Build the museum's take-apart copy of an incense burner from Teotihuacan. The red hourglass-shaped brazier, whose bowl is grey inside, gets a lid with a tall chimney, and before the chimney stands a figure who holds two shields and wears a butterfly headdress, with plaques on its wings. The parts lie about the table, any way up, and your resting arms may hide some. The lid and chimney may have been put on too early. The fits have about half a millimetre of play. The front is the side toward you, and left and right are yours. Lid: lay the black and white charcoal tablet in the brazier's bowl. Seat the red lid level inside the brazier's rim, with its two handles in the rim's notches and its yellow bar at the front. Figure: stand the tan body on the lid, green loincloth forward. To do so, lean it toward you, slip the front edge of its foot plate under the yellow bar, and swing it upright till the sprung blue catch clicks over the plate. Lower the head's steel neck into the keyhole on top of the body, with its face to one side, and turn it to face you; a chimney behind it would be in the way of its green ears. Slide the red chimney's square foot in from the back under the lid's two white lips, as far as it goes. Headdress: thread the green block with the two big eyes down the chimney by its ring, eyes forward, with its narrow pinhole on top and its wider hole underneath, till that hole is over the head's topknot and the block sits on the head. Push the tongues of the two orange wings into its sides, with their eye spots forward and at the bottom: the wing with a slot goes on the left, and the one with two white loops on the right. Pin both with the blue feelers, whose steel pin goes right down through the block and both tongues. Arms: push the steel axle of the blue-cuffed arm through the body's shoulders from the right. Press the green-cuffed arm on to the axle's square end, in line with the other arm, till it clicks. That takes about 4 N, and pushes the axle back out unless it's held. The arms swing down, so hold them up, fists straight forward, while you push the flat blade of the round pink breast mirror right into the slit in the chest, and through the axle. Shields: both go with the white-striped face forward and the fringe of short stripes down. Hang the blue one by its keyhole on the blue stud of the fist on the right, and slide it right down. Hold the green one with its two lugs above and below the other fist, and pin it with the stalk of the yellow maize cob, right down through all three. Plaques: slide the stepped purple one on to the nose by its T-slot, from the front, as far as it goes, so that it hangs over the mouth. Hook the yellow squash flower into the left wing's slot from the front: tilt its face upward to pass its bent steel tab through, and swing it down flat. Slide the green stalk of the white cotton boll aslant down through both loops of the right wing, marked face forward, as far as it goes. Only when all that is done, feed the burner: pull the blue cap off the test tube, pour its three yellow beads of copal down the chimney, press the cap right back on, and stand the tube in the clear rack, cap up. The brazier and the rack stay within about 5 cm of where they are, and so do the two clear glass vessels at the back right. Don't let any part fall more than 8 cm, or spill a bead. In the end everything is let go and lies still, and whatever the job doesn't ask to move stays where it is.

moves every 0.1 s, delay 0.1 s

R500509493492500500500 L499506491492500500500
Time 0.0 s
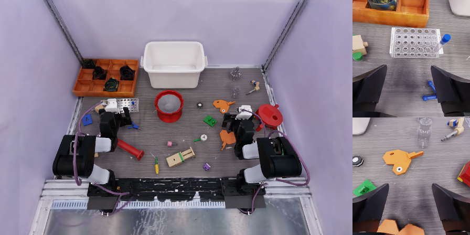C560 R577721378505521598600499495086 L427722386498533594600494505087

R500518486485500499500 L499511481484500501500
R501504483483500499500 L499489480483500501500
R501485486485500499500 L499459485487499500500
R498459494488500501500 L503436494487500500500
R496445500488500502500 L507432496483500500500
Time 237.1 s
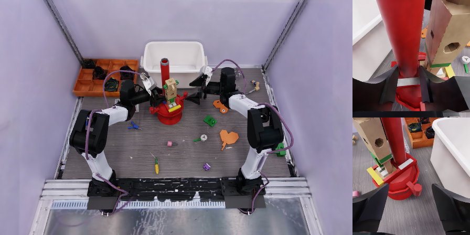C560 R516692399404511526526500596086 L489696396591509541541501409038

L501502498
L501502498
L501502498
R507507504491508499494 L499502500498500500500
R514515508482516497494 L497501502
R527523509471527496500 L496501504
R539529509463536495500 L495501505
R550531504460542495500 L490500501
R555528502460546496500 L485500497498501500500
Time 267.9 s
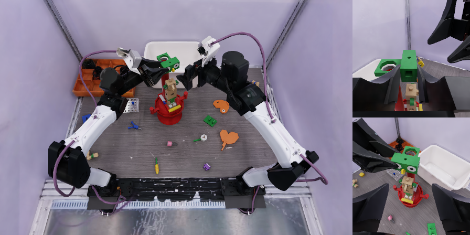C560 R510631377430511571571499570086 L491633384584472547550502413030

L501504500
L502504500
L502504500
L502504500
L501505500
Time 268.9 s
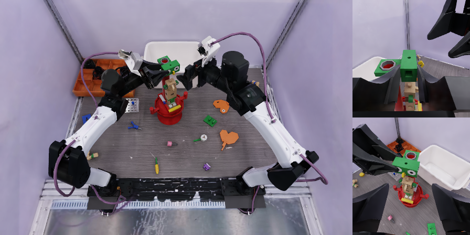C560 R510631377430511571571499570086 L491637384584474547549500413030

L499494501
L499494500
L499494500
L499494500
L499494500
L499494500
L499494500
L499494500
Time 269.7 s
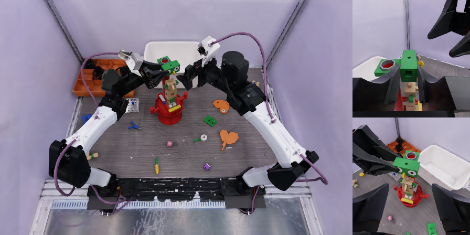C560 R510631377430511571571499570086 L491637384584474547549500413030

L499494499
L499494499
L499494499
L499495499
L499496500
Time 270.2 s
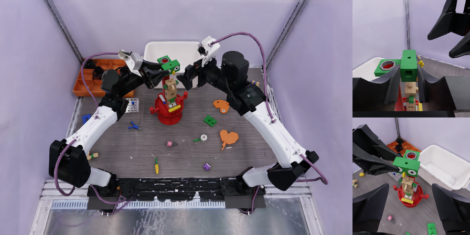C560 R510631377430511571571499570086 L491637384584473547549501413030

L500497500
L500497500
L499497500
L499497500
L500497500
L500497500
L500497500
L500497500
L500498500
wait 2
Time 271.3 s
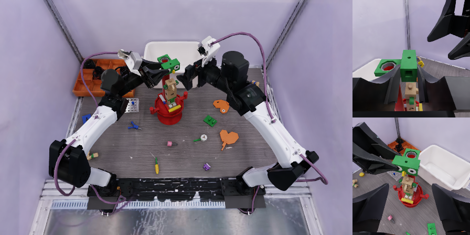C560 R510631377430511571571499570086 L491635384584472547549502413030

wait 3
L500507500
L500513500
L500518500
L501524500
L501529500498499501490
L501531501
L501525501
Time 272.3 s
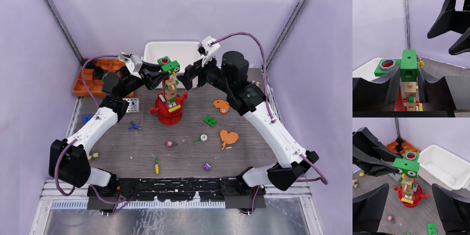C560 R510631377430511571571499570086 L491639384584472547549502413030

L501523501
L502522502
L502524502
L502524502
L502524502497499501490
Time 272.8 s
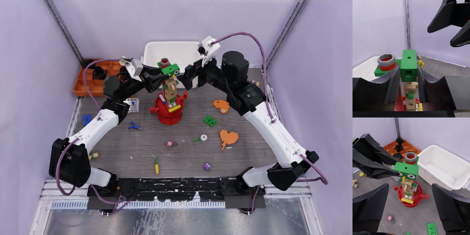C560 R510631377430511571571499570086 L491642384584472547549502413030

L502524502
L502525502
L502525502
L502522503
L502519502
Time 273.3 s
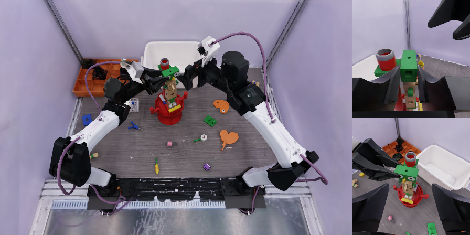C560 R510631377430511571571499570086 L491646384584472547549502413030

L502516502
L502516501
L502516501
L502516501
L502515502
